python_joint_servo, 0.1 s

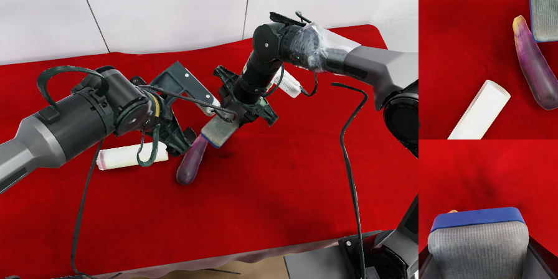R joints 24 111 -78 14 56 71, 331 -93 113, -3 25 -97, -79 -59 -13, 49. L joints -47 92 -69 13 51 1, 286 56 208, 38 -17 -91, -78 -59 -21, 100. Camera -4 15 715, 42 -6 -90, -15 -99 0
right.servo_j([0.424, 1.938, -1.364, 0.243, 0.978, 1.246])
right.gripper.move(0.049)
left.servo_j([-0.815, 1.612, -1.210, 0.235, 0.881, 0.021])
left.gripper.move(0.100)

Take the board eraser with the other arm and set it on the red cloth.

right.servo_j([0.426, 1.931, -1.392, 0.285, 0.940, 1.263])
right.gripper.move(0.030)
left.servo_j([-0.855, 1.709, -1.266, 0.255, 0.856, 0.011])
